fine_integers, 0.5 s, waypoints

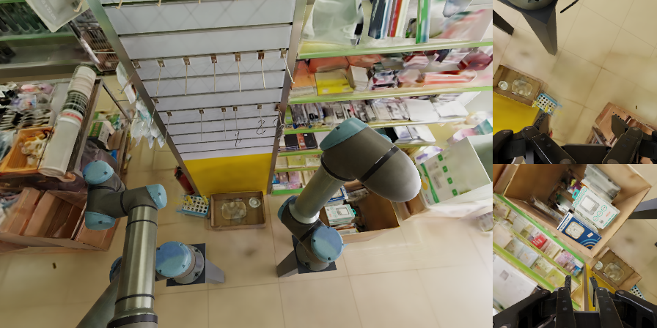R 397 -538 1155, 17 5 -98, -61 79 -7, 27. L 222 479 1320, -1 15 -99, -40 91 14, 87. Camera -123 9 2245, 47 -3 -88, -9 -100 -2
39654,-53836,115522,-9569,28007,-177,2686,22213,47870,131970,-6357,30506,2296,8708

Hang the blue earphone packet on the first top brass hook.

40529,-62971,100291,-16790,25449,-2829,2680,22209,47866,131993,-6356,30506,2299,8709
